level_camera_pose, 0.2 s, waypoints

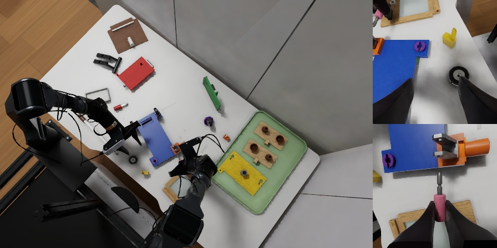R -18 1134 84, -36 93 9, 86 29 43, 13. L -215 1121 152, 49 70 -53, -80 11 -59, 57. Camera 1191, 0 98 22, 100 0 0
R496784271464593509586529543013 L446780288549570447420511441057

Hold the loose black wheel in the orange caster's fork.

R496784271464593509586529543000 L443784286543570443418504443058
